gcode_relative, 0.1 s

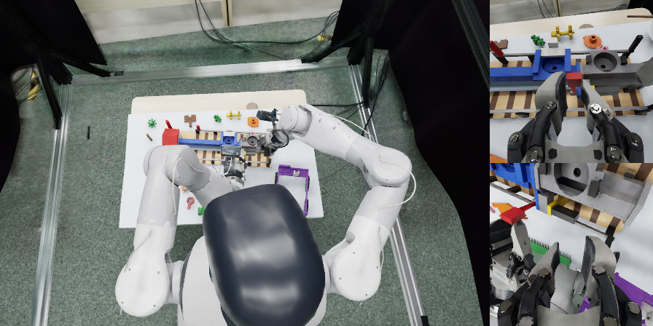R 453 -74 115, -4 45 -89, 6 -89 -45, 27. L 455 20 115, 93 -12 -35, -13 -99 0, 16. Camera 9 16 1235, 33 -2 -94, -5 -100 0

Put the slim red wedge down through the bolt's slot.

T1 G91 G1 X0.0 Y0.0 Z0.0 A0.0 B0.0 C0.0 S27.5
T2 G91 G1 X-0.1 Y-0.5 Z-2.3 A0.0 B0.0 C0.0 S0.0
